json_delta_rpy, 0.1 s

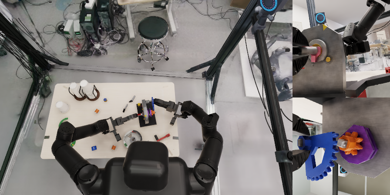R 505 -64 90, 35 94 0, -1 0 100, 26. L 397 76 90, 36 -93 4, 19 4 -98, 16. Camera 48 -5 1288, 38 0 -93, 0 -100 -1

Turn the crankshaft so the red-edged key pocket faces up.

{"right": {"position": {"x": -0.4, "y": 1.7, "z": 0.0}, "grip": 0.00}, "left": {"grip": 0.00}}
